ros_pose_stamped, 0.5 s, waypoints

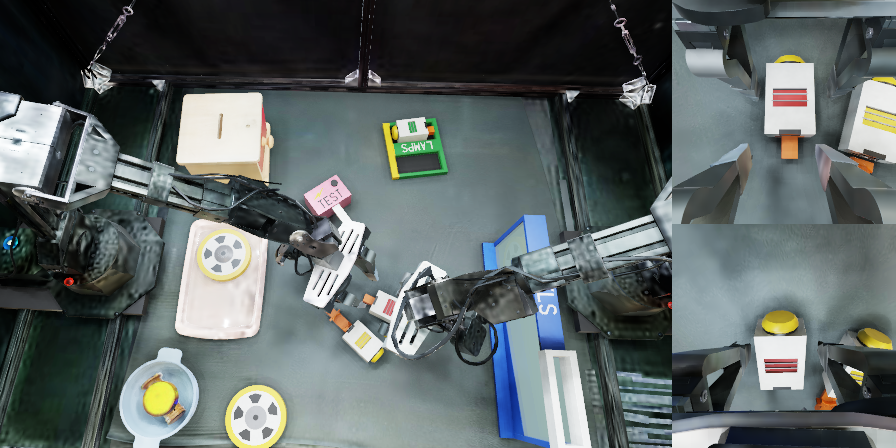R -70 -65 24, 7 16 -98, -90 43 1, 57. L -40 -13 51, -19 -47 -86, -91 41 -2, 43. Camera -201 28 784, 36 2 -93, 4 -100 -1
right_pose: {position: {x: -0.0704, y: -0.0651, z: 0.0245}, orientation: {x: -0.534, y: 0.841, z: 0.050, w: 0.071}}
right_gripper: {position: 0.0568}
left_pose: {position: {x: -0.0396, y: -0.0134, z: 0.0509}, orientation: {x: 0.525, y: -0.810, z: 0.149, w: 0.216}}
left_gripper: {position: 0.0431}

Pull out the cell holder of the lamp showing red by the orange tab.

right_pose: {position: {x: -0.0706, y: -0.0652, z: 0.0245}, orientation: {x: -0.534, y: 0.841, z: 0.050, w: 0.071}}
right_gripper: {position: 0.0571}
left_pose: {position: {x: -0.0441, y: -0.0134, z: 0.0352}, orientation: {x: 0.526, y: -0.811, z: 0.143, w: 0.215}}
left_gripper: {position: 0.0442}
